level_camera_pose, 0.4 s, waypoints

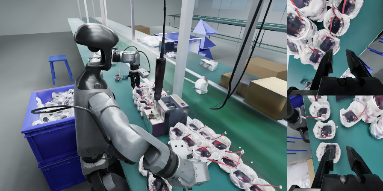R 94 505 365, -20 79 58, 98 12 17, 31. L -48 444 886, 3 99 -14, -62 -9 -78, 31. Camera 583, 0 50 87, 100 0 0
R523626341480579558598512517031 L488611472503599486438491422031

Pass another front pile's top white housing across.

R522624354481582554598514513032 L488620471507598481430491429032
